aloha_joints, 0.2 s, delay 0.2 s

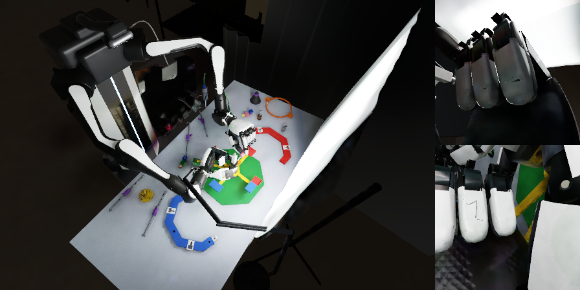R joints -27 -111 141 -87 90 -87, 524 114 124, 52 60 -61, 74 -67 -2, 31, tips 39 95 68, 40 40 73, 23 74 8, 39 72 -5, 53 72 -17. L joints 56 -73 76 -24 -85 68, 521 185 124, 49 -78 -39, 69 7 72, 15, tips 31 -92 69, 31 -50 72, 20 -74 9, 32 -73 -5, 47 -73 -20. Camera 792 -290 1024, -36 40 -84, 74 67 0
[0.973, -1.272, 1.322, -0.424, -1.475, 1.182, 0.15, 0.031, -0.092, 0.069, 0.031, -0.050, 0.072, 0.020, -0.074, 0.009, 0.032, -0.073, -0.005, 0.047, -0.073, -0.020, -0.463, -1.939, 2.459, -1.510, 1.579, -1.517, 0.32, 0.039, 0.095, 0.068, 0.040, 0.040, 0.073, 0.023, 0.074, 0.008, 0.039, 0.072, -0.005, 0.053, 0.072, -0.017]

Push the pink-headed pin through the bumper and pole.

[0.977, -1.276, 1.307, -0.427, -1.460, 1.173, 0.00, 0.031, -0.092, 0.069, 0.031, -0.050, 0.072, 0.020, -0.074, 0.009, 0.032, -0.073, -0.005, 0.047, -0.073, -0.020, -0.462, -1.937, 2.457, -1.516, 1.578, -1.522, 0.00, 0.039, 0.096, 0.067, 0.040, 0.040, 0.073, 0.023, 0.074, 0.008, 0.039, 0.072, -0.005, 0.053, 0.072, -0.017]
